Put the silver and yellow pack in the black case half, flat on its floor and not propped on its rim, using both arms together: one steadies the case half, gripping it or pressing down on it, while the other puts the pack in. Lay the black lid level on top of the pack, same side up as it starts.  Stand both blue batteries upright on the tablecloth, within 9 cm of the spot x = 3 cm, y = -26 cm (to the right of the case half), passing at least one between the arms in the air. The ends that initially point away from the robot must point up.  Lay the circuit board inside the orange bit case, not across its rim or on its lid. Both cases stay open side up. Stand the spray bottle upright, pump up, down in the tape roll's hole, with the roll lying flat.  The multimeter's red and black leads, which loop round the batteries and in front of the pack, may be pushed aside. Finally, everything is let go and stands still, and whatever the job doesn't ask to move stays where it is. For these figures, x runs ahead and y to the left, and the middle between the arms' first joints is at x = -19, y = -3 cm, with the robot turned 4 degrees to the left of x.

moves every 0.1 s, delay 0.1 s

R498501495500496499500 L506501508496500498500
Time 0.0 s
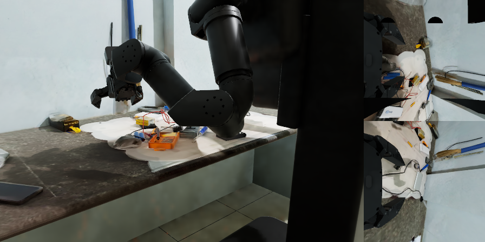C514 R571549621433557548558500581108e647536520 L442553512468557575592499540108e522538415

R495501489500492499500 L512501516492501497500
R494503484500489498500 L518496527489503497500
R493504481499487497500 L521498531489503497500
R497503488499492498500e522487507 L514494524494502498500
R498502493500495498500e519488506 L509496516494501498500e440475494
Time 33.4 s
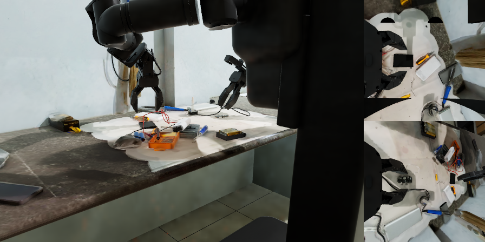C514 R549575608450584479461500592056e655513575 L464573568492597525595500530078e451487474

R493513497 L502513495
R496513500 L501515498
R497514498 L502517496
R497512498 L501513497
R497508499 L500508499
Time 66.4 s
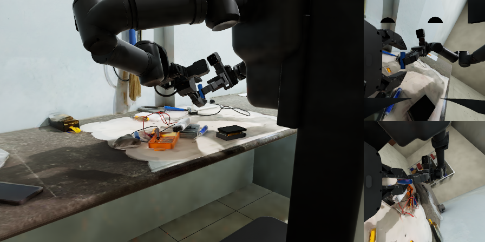C514 R520547552447517417430548554018e636525575 L522546554547534582522585452082e452490433

R528509516504503501490 L480496479495499502500
R533509511507504501490 L476501482491499504500
R537511506507504500490 L474500485490499504500
R524507504504503500490 L483499492494499502500
R525507503504503500490 L484500495494499503500
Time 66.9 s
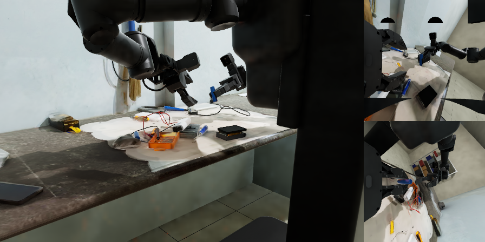C514 R533551557443522421432542560018e650520572 L512546545544546578519580442082e455484422

R530506503507504502490 L480504492490499503500
R537509504508504501490 L474503492490497504500
R527508502505503499490e523487486 L481502496494498503500
R526508502505503499490e522488484 L482503495493498503500
R531506502506504502490 L478505492490498504500
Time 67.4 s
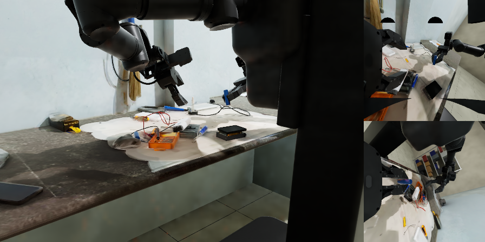C514 R546554558438528426435535568018e662512567 L503548541539558572517572433082e457482419

R537510503507504501490 L472504492489498505500
R526508502505503499490 L481502496493498503500
R526506502505503500490 L480503496493498503500
R531506504507504502490 L477505492490498504500
R537510503506505501490 L472504493489497505500
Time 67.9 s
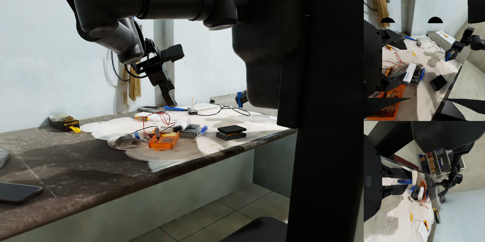C514 R559557560433533433438525575018e673505558 L494551537534571561515560421082e457480419

R525507502504503500490 L483502496493499503500
R523511503505504500490 L482503496493499503500
R526516505508505501490 L477505492490498504500
R532521504508506501490 L473505492489497504500
R520513503505504501490 L484502496493499502500
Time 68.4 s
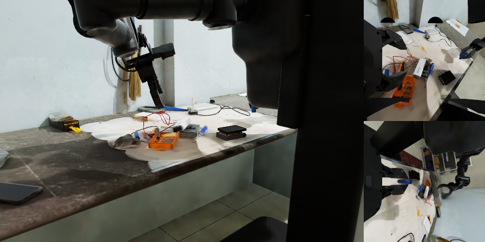C514 R575563561427540444444513582018e679502543 L481554532526584547514545412082e455479421

R508519502504503500490 L480504495492499503500
R501528502506503501490 L472508490487498505500
R500524500504503501490e492517488 L474506494489497505500
R499518500e493515493 L478510494489498505491e495508515
R498515502 L477516491486498506491e494511519
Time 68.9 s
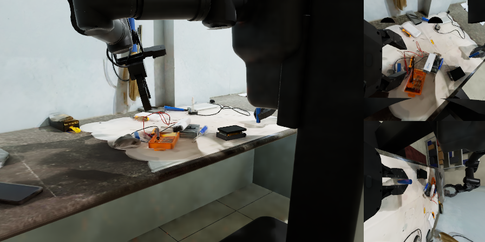C514 R579574562424543451448506585018e678506536 L470557528518593530514528405081e453479426

R499512501 L484513494490497503492
R499504501 L490513496492498502500
L490516495491498503500
L493517495491499503500
L494513495493499502500
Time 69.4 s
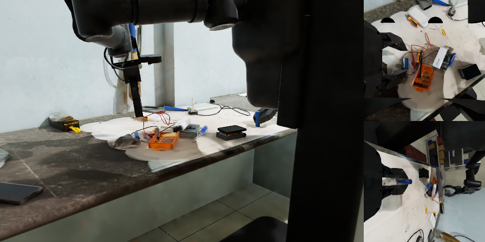C514 R579578562424543451448506585018e676509536 L462564524511598514516512402073e451483433

L496510497494499501500
L497509498495499501500
L498508498497500501500
L498508497497500501500
L498507497496499501500
